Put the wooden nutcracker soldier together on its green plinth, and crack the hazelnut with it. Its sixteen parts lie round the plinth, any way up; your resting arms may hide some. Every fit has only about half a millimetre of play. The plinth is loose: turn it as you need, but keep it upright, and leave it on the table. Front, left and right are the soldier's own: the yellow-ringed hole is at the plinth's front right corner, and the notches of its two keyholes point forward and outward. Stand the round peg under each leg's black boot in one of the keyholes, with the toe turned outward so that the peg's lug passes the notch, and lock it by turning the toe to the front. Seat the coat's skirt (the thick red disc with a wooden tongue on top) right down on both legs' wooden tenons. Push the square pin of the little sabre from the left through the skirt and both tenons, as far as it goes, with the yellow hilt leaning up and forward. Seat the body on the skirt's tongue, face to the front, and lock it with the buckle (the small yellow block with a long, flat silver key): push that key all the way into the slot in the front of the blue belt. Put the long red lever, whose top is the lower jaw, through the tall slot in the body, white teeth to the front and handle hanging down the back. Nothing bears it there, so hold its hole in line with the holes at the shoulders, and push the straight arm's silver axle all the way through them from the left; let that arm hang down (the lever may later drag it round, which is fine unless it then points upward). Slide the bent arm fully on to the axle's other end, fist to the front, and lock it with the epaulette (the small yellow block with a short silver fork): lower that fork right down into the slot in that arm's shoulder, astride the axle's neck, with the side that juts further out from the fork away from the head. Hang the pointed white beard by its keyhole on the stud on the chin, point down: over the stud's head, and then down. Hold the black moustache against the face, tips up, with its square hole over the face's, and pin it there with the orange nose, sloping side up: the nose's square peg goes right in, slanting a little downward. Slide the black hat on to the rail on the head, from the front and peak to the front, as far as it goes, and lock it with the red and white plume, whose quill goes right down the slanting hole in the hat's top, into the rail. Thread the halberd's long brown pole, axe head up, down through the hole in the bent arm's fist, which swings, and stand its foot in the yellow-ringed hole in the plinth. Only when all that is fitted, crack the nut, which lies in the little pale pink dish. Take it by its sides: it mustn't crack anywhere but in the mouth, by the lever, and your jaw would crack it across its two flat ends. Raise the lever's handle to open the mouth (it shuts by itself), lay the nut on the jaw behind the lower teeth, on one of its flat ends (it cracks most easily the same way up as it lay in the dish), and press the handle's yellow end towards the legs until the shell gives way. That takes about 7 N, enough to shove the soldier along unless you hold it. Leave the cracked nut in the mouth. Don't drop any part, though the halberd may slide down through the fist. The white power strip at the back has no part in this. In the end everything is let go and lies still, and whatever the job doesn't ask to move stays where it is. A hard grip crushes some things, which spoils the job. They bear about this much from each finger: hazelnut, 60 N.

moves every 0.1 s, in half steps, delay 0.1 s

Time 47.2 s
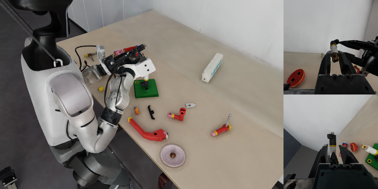C544 R495611425525490596545589498031e465640347 L489615426587458527521482404019e406640399

R494500482
R496500486
R498498492
R498500497
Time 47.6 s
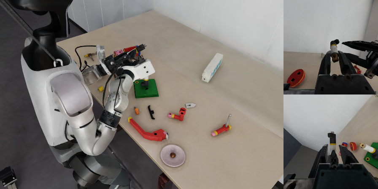C544 R495611423525490596545589498031e465640345 L489615426587458527521482404019e406640399

hold
hold
R502502496496500498519 L503500501502502503490
R503504494493502492519 L504502500504504507490
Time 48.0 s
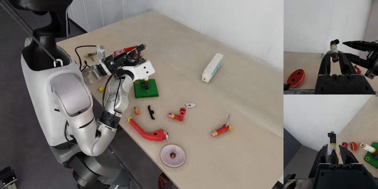C544 R494611423524490596545589498039e465640344 L489615426587458527521482404019e406640400

R509510488485504483510 L508506498510510517490
R513514483479504475500 L508510498513512522490
R518520480472506468500 L511512498515516530490
R518520480473506465500 L512512500517516534490
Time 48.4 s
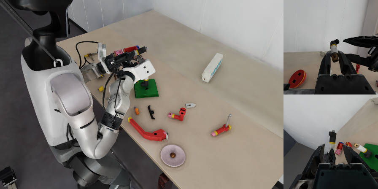C544 R495613420524496597553584490049e467639341 L490616426592466518516491402019e405640404

R517522481473508462500 L512514500518518536490
R518524480472508461500 L510516501518518536490
R517524481474506460500 L510516501518516536490
R514528480474504460500 L508516502518516536490
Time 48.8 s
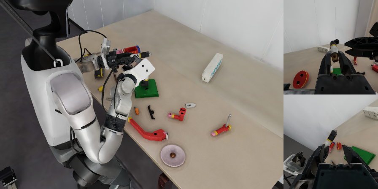C544 R498618417527508596572565474049e472637336 L492618425599487502503508400019e406638416

R512528481476504459500 L508518502519516537490
R509528483475504457500 L507520505519516537490
R507526484477504456500 L508520507519514537490
R505526485477502456500 L507520508519514537490
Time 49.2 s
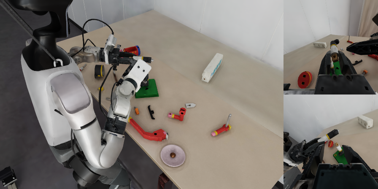C544 R499623414531514594585541466049e473635331 L494620424599509489487520403019e411634427

R504526486478502455500 L507520508519514537490
R500524488480500454500 L506520510519514537490
R497524490482500453500 L508520509519512537490
R494524494484498453500 L508524509518512538490
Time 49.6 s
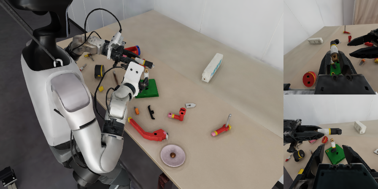C544 R498627412534518592592517463049e474633327 L495622424594528481473528408019e418628437

R491524496484496453500 L507524512518512538490
R489528497483496452500 L508522514518512538490
R483530498483496452500 L508518514519512537490
R479530500486494452500 L508518514519512537490
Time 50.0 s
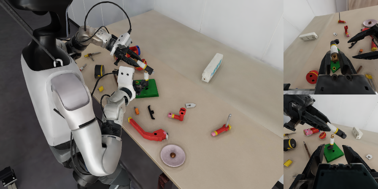C544 R495632411535518592594488467049e475631324 L496624423583550475455532416019e427618444

R474532503486492452500 L508518514519512537490
R471534505486490452500 L511516515519512537490
R468532509487490454500 L511514515520510535490
R467532510489490458500 L513510518522510534490
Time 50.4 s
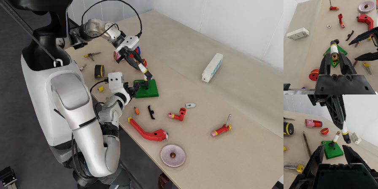C544 R490638412534517593589462475049e475630324 L497627422565571474438530427019e435606447

R473526509494492466500 L516506519521510532490e541428495
R479518508497494474500 L516506516521510532490
R490508503498498485500 L514506513520510530490
R498500501499500491500 L516504512520512530490
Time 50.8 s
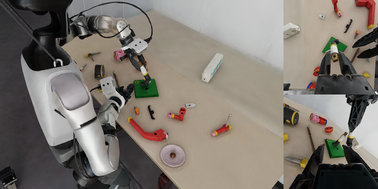C544 R485642414531515594583447481049e476631325 L498630423545587479425524439019e443594446

R504500500 L519500517522512529490
R504498500 L522498517522512529490
R504498500 L522496517522512526490
R504498500 L522494517522512526490
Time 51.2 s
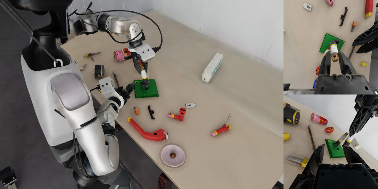C544 R485642414531515594582445481049e476631326 L499633422519597487412511453019e453587438

L521494520521510525490
L523494519519508521490
L520496518514504513490
L518494519509498504490
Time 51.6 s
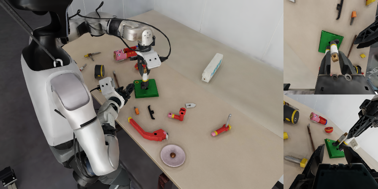C544 R485642414532515594581444481049e476631326 L500635422502600496407500463019e459585431

L518494515506498499490
L516494512504496495490
L515496510501496495490e502488492
L514490508500494493490e501486495
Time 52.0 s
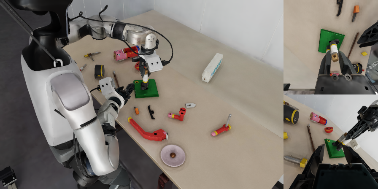C544 R485642414532514594581444481049e476631326 L501638423497600500407497465019e461586427

L515486505499494494490
L516482504499494491490
L516480504499494491490
L516480504499494491490
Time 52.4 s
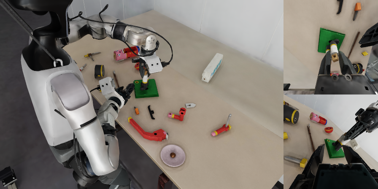C544 R485642414532514594581444481049e476631326 L501639423496600501407497465019e461586427

L516480504499494491490
L514482504499496491490
L507488500
L503494501
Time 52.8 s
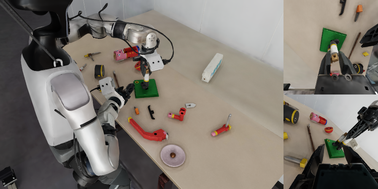C544 R485642414532514594581444481049e476631326 L502636424500600501407500463019e461585427

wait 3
L501502502
L501504502
L502508503
L500512504501498502490
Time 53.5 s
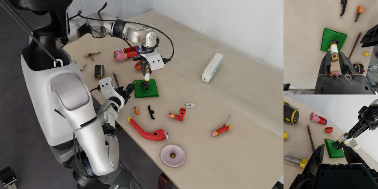C544 R485642414532514594581444481049e476631326 L503636424501600501407501462019e461585427

L499514503
L499514503
L498510504
L498508504
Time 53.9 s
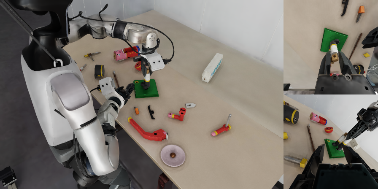C544 R485642414532514594581444481049e476631326 L503637424501600500408501461019e461585427

L497506502
L497506502
L497506502
L498506504
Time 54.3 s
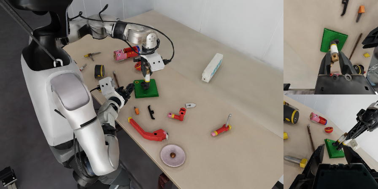C544 R485642414532514594581444481049e476631326 L503638424500600500408500462019e461586427

L499504503
hold
hold
hold
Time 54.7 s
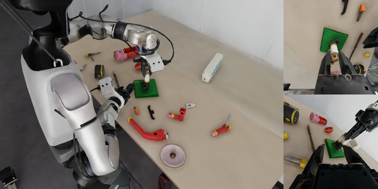C544 R485642414532514594581444481049e476631326 L503638425500600501408500462019e462586427

hold
L500502500502498499490
L502504499
L501506497
L500506500
L499506503
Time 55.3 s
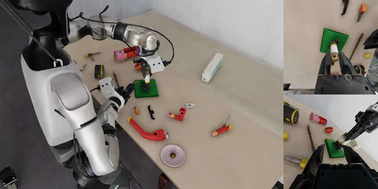C544 R485642414532514594581444481049e476631326 L503639424500600501408501462019e462586426

L501506502
L501508502
L501510502
L500510500
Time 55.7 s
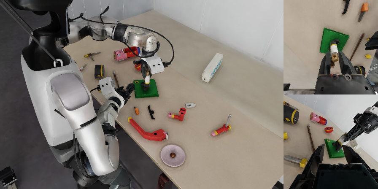C544 R485642414532514594581444481049e476631326 L503641424500600501408501461019e462587426

L501510502
L500506500
L500506500e501494495
L500506500e501494495
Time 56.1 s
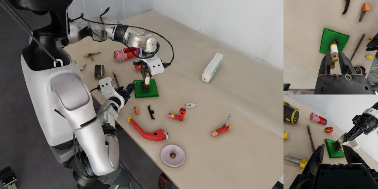C544 R485642414532514594581444481049e476631326 L503641424500600501408501461019e462587426

L500500500
hold
hold
hold
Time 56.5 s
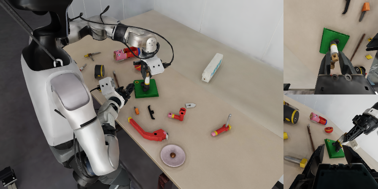C544 R485642414532514594581444481049e476631326 L503641424500600502408501461019e462586426

L500500500500508500490
L500500500500516500490
L500500500500528500490
L500500500500538500490
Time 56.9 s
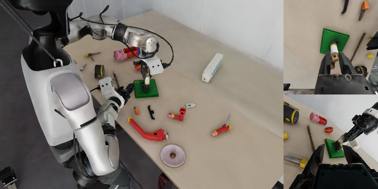C544 R485642414532514594581444481049e476631326 L503641425501600501405501468019e461586427

L502500499500544500490
L502500499500546500490
L502500499500544500490
L502500499500546500490
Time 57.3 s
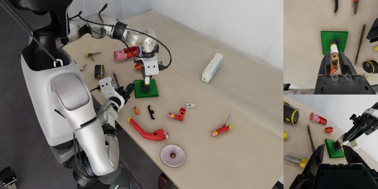C544 R485642414532514594581444481049e476631326 L503641425501600501400501490019e461586429

L502500499500546500490
L502500499500544500490
L502500499500544500490
L502500499500544500490
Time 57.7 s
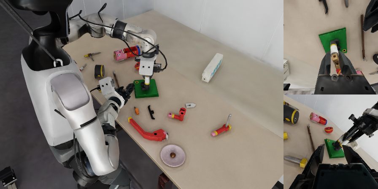C544 R485642414532514594581444481049e476631326 L503641425500600501402500520019e460586430

L500500500500536500490
L500500500499528498490
L500500500499516498490
L500500500497506499490
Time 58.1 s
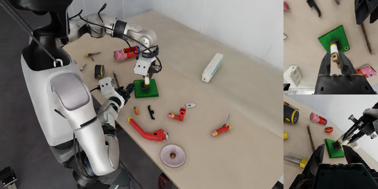C544 R485642414532514594581444481049e476631326 L503641425501600501407500537019e460586430

hold
hold
hold
hold
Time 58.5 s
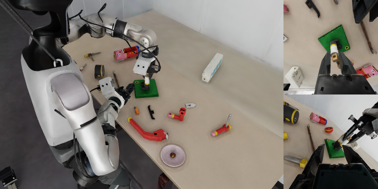C544 R485642414532514594581444481049e476631326 L503641425501600501408501539019e460586430

L502500499500500500515
L500500500500500500515
L502500499500500500511
hold
